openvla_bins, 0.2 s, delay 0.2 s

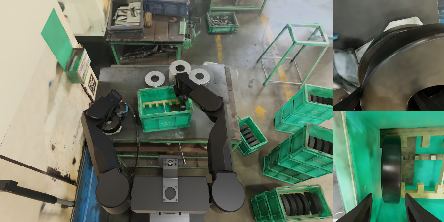R 104 -83 1267, 9 61 78, -99 15 0, 43. L -359 37 1334, -16 62 77, -40 67 -63, 53. Camera 1245, 0 -51 -86

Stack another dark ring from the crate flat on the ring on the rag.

128 128 128 128 128 128 108 129 132 131 127 129 128 30
